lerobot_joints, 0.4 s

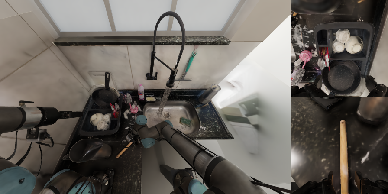R joints 115 -77 125 -129 -66 69, 276 89 39, -30 30 -90, 71 70 0, 47. L joints 73 -126 112 -102 -82 -16, 369 371 424, 46 0 -89, -1 100 0, 88. Camera 176 -30 853, 58 0 -82, -1 -100 0
{"right_j1.pos": 114.8, "right_j2.pos": -76.8, "right_j3.pos": 125.2, "right_j4.pos": -129.3, "right_j5.pos": -66.3, "right_j6.pos": 68.8, "right_grip.pos": 54, "left_j1.pos": 73.2, "left_j2.pos": -126.4, "left_j3.pos": 111.9, "left_j4.pos": -102.0, "left_j5.pos": -82.1, "left_j6.pos": -15.6, "left_grip.pos": 100}

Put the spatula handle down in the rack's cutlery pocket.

{"right_j1.pos": 116.0, "right_j2.pos": -73.9, "right_j3.pos": 126.2, "right_j4.pos": -133.6, "right_j5.pos": -66.1, "right_j6.pos": 70.0, "right_grip.pos": 53, "left_j1.pos": 73.2, "left_j2.pos": -126.4, "left_j3.pos": 111.9, "left_j4.pos": -102.0, "left_j5.pos": -82.1, "left_j6.pos": -15.6, "left_grip.pos": 100}
